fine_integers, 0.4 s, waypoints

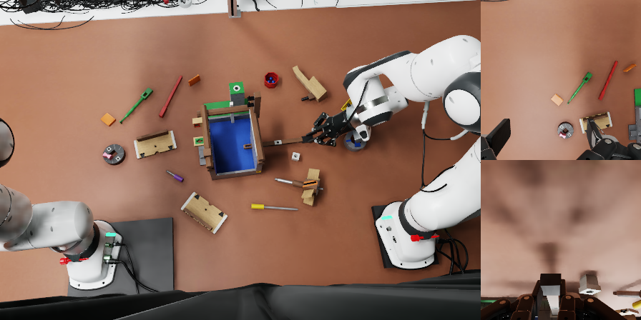R 328 -254 44, -4 71 -71, -100 -8 -1, 24. L 574 522 498, 6 -2 -100, -3 -100 1, 88. Camera -165 28 1171, 35 -1 -94, -6 -100 -1
32812,-25431,4378,-18372,16906,7457,2404,57382,52223,49770,31249,-487,1006,8833

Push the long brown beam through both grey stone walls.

32374,-16975,4336,-18266,17000,7591,0,57382,52221,49774,31250,-486,1007,8840
